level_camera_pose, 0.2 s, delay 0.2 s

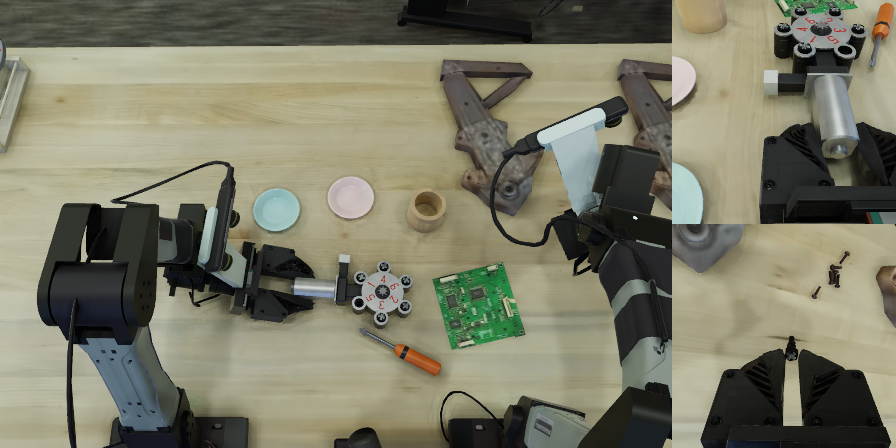R 375 805 323, 28 87 42, 88 -41 25, 11. L -56 879 244, 95 30 -8, -8 -1 -100, 29. Camera 893, -1 93 38, 100 1 0
R594701331528587542588459525011 L486720311595530492492499400029

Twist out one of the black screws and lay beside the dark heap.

R611711343531573561591497458000 L486720311595530492491499400000
